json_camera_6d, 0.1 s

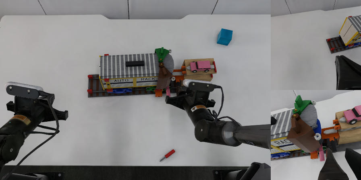R 170 1 772, -13 -49 86, 98 8 20, 31. L -254 24 654, 14 -45 88, 98 16 -8, 0. Camera 845, -1 -38 -92
{"right": {"position": [0.170, 0.001, 0.772], "rotation": [0.170, -0.867, -0.468, 0.977, 0.084, 0.199], "gripper": 0.031}, "left": {"position": [-0.254, 0.024, 0.654], "rotation": [0.106, -0.881, -0.461, 0.984, 0.159, -0.078], "gripper": 0.000}}

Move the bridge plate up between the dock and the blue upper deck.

{"right": {"position": [0.168, 0.011, 0.795], "rotation": [-0.012, -0.918, -0.397, 0.999, -0.026, 0.030], "gripper": 0.029}, "left": {"position": [-0.254, 0.024, 0.654], "rotation": [0.106, -0.881, -0.461, 0.984, 0.159, -0.078], "gripper": 0.000}}
